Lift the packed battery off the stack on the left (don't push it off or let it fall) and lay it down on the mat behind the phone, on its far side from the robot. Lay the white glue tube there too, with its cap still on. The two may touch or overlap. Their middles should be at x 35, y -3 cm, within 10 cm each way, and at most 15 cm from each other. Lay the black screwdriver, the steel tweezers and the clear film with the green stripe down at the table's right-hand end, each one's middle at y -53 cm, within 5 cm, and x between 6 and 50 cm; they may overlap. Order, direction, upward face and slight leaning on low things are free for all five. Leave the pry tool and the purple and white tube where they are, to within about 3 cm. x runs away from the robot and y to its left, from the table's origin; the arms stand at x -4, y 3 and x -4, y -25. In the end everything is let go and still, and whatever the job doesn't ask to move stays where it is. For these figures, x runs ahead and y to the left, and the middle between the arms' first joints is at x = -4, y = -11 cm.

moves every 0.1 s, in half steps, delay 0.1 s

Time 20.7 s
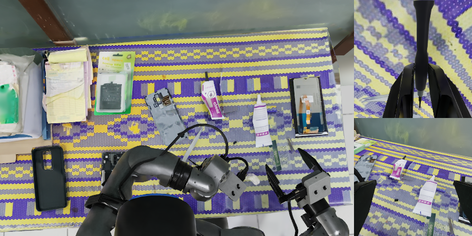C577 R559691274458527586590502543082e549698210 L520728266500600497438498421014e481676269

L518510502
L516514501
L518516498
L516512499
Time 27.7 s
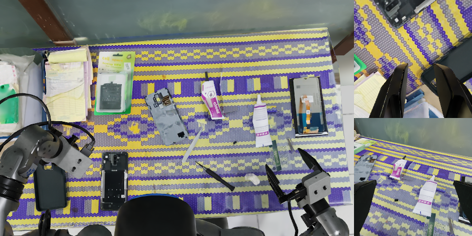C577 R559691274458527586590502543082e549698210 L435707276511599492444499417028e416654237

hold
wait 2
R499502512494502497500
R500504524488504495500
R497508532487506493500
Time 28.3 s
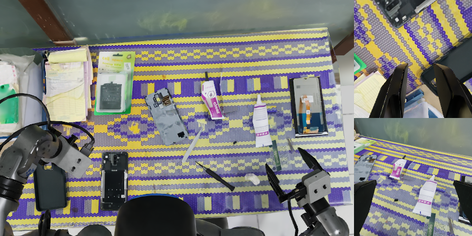C577 R559691275458529586590502543082e550698210 L434707276512599492445500417028e416654237

R499510532485506493500e531486511
R499510530484506495500e531484513
R495510530484504495500
R495510532484506497500
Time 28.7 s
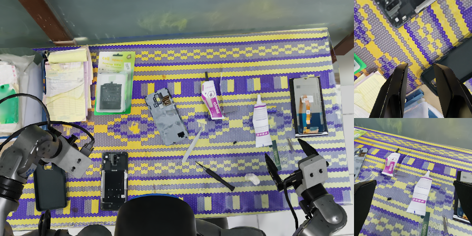C577 R559693280463538585592501539082e555696212 L434707276512599492445500417028e416654237

R495510532484506495500
R499514530484508495500
R502514528484508495500
R502516528484508495494
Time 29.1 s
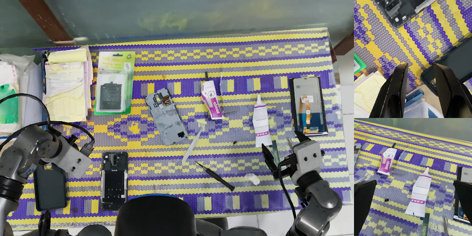C577 R558694286468548582593502536082e560694219 L434707276512599492445500417028e416654237

R502516528482508494494
R502520528482508494500
R504520528482508494500
R504520526482508496500
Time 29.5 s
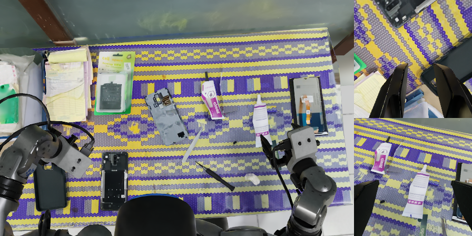C577 R558696291472555578594501533077e563693225 L434707276512599492445500417028e416654237

R506520527482508496500
R506524525482510494500
R506526525482510494500
R504524524482508494500e507486533
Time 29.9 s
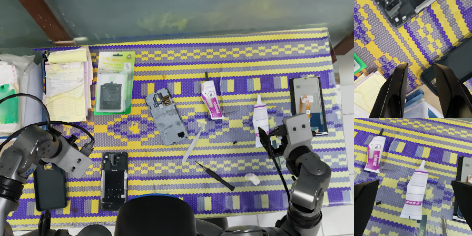C577 R558700296477565573596502529077e565691233 L434707276512599492445500417028e416654237

R506522525484508495500e509482529
R498526520484506497494
R496528518484506497494
R497528516484506497500
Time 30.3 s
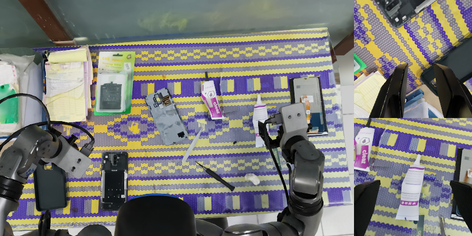C577 R559704299483571568597500524074e566689237 L434707276512599492445500417028e416654237

R497528516484506499500
R499526516484506499500
R499526512484506497500
R499526508486506497500
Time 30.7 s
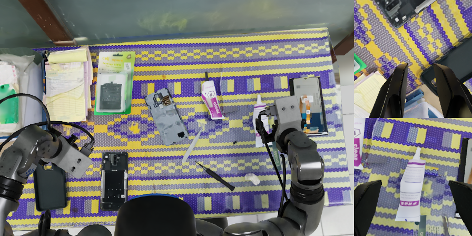C577 R558710302487578561598501521071e566687241 L434707276512599492445500417028e416654237

R500526504488504499500
R499520506490504499500
R499516508490504497500
R499514508492504497500
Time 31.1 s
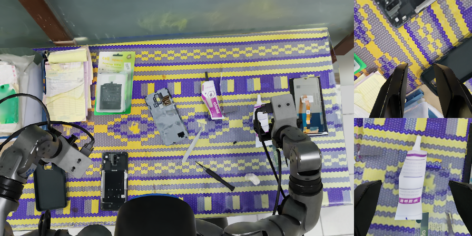C577 R559716302491584553599500517071e566686244 L434707276512599492445500417028e416654237

R500512504494502499500
R499508506496504500500
R497504508496504500500
R497504506e505488507
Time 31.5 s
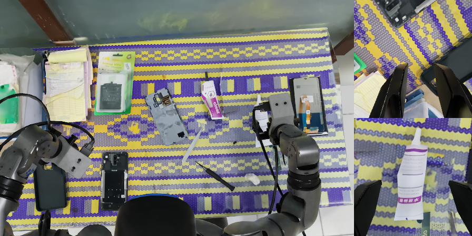C577 R559719302493587548599500515071e565686245 L434707276512599492445500417028e416654237

R498506502496502500500e508486503
R497504506498502500500
R495504506498502502500
R499500506498502500500
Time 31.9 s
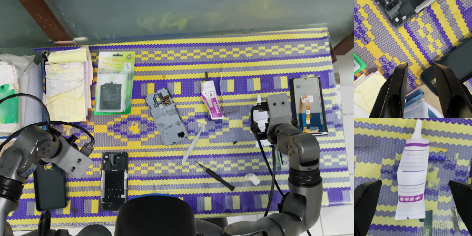C577 R559722301494589544599500514071e566685246 L434707276512599492445500417028e416654237

R499500506
R497500506498502500500e508484505
R499502506e510482503
R495502506498502502500
